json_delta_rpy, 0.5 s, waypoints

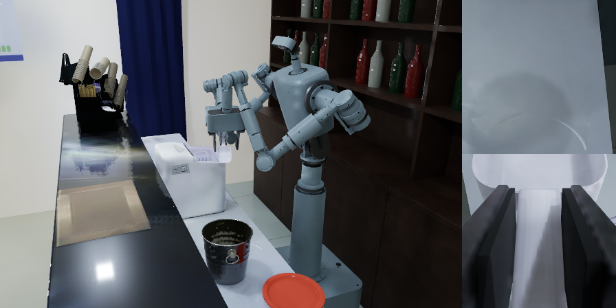R 391 -18 359, 17 61 -77, 97 -26 1, 17. L 432 134 389, -7 -26 -96, -99 14 3, 88. Camera 972 1676 953, -32 -88 -34, -94 34 0

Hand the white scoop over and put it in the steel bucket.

{"right": {"position": {"x": 0.5, "y": 13.9, "z": 3.1}, "rotation": {"roll": 0.0, "pitch": -0.4, "yaw": 0.1}, "grip": 0.00}, "left": {"position": {"x": -23.0, "y": -50.1, "z": 19.8}, "rotation": {"roll": -1.4, "pitch": -1.5, "yaw": -6.5}}}
